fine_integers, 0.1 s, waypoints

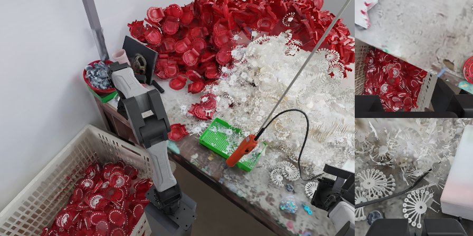R 336 -198 478, 65 21 -73, 29 -96 -1, 0. L 146 527 557, 22 9 -97, 43 -90 1, 33. Camera -202 7 1302, 49 39 -78, 62 -78 0
33597,-19798,47779,-27867,-4072,-10911,0,14553,52723,55695,-30048,-6854,-3589,3329

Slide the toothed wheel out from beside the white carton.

35579,-18967,47336,-27601,-4102,-11173,0,14535,52696,55726,-30031,-7015,-3612,3419
